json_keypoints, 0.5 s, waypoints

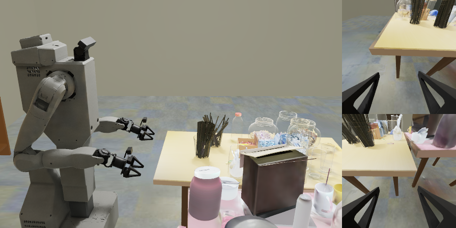R 452 -246 11, 94 1 -34, 1 -100 0, 89. L 446 240 -5, 93 0 -38, 1 -100 2, 89. Base. Camera 749 -1733 881, -8 94 -34, 100 9 0
{"right": {"points": [338.8, -247.3, 51.5, 451.3, -191.7, 11.1, 452.2, -301.0, 11.2]}, "left": {"points": [334.9, 239.9, 40.3, 446.2, 184.9, -4.0, 445.7, 294.1, -6.4]}, "base": [0.0, 0.0, 0.000]}

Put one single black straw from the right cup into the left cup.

{"left": {"points": [334.9, 240.1, 40.3, 446.3, 185.1, -4.0, 445.6, 294.4, -6.3]}, "base": [13.4, 0.0, 0.000]}
